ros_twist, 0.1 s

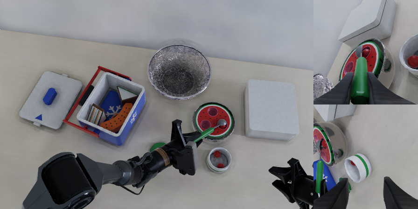R 277 -291 112, 46 57 -68, -56 -41 -72, 40. L 355 -65 109, 67 -67 -33, -63 -27 -73, 16. Camera 8 -3 963, 45 7 -89, 16 -99 0

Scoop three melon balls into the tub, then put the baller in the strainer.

right_twist: {linear: {x: 0.000, y: 0.000, z: 0.000}, angular: {x: 0.00, y: 0.00, z: 0.00}}
right_gripper: {position: 0.040}
left_twist: {linear: {x: 0.005, y: -0.001, z: -0.013}, angular: {x: -0.27, y: 0.27, z: 0.12}}
left_gripper: {position: 0.001}
